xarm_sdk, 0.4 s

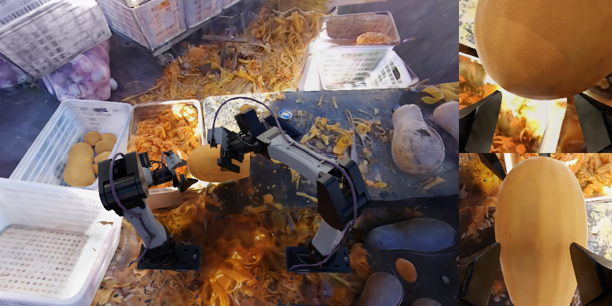R 314 73 154, 9 77 -63, 99 0 14, 85. L 318 208 34, 47 -85 -23, -88 -48 -1, 86. Camera -132 29 909, 52 2 -85, 2 -100 -2
right.set_servo_cartesian([313.7, 72.8, 154.2, 167.2, -49.4, 99.6])
right.set_gripper_position(827)
left.set_servo_cartesian([318.2, 207.7, 34.0, -178.1, -76.8, -63.2])
left.set_gripper_position(843)

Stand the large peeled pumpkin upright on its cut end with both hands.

right.set_servo_cartesian([316.1, 69.1, 123.6, 168.5, -47.4, 96.5])
right.set_gripper_position(708)
left.set_servo_cartesian([317.3, 188.1, 42.6, -172.6, -79.2, -71.5])
left.set_gripper_position(764)
